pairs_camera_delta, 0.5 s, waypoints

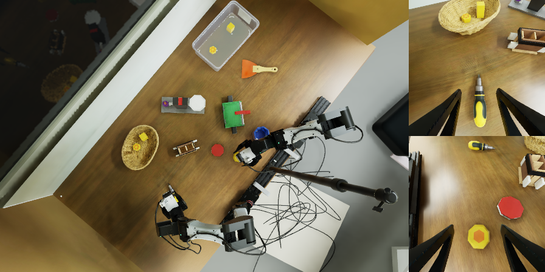R 170 107 1344, -64 45 62, -54 -84 5, 72. L -158 281 1305, -35 -56 76, 86 -50 3, 54. Camera 1424, 0 -6 -100

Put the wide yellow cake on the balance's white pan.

R: position x=+4 y=-5 z=+56 rotation rx=+3.7 ry=+6.6 rz=+2.2 grip=-1 | L: position x=+0 y=+0 z=+0 rotation rx=+0.0 ry=-0.1 rz=+0.0 grip=+1
